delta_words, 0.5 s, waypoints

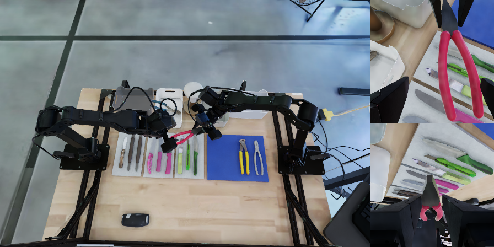R 49 906 391, -59 75 -30, 47 2 -88, 29. L -53 864 364, 56 80 23, 38 0 -93, 69. Camera 1024, 0 90 43, 100 0 0

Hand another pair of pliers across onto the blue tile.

R right 97 down 31 near 23 tipaway 3 ccw 34 tipright 3 close 29 L left 49 up 4 away 113 cw 12 tipleft 15 close 1
